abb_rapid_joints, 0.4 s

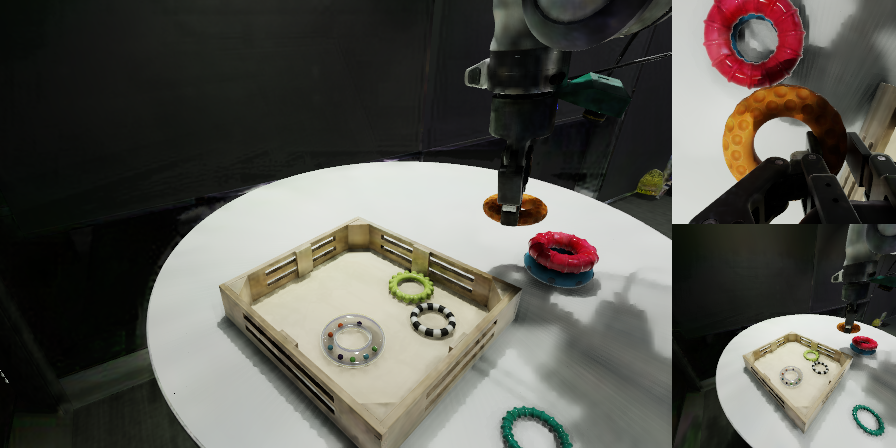R joints 26 16 -16 -113 2 124 -20, 571 103 119, -8 -4 -100, -50 87 1, 25. Camera 281 549 376, 77 -42 -49, -50 -86 -4
MoveAbsJ [25.7,15.8,-15.9,-113.2,2.3,123.5,-20.3], vmax, fine, tool0;
g_MoveTo 24.8;

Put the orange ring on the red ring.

MoveAbsJ [23.9,5.8,-17.7,-128.3,0.4,132.9,-24.1], vmax, fine, tool0;
g_MoveTo 0.5;
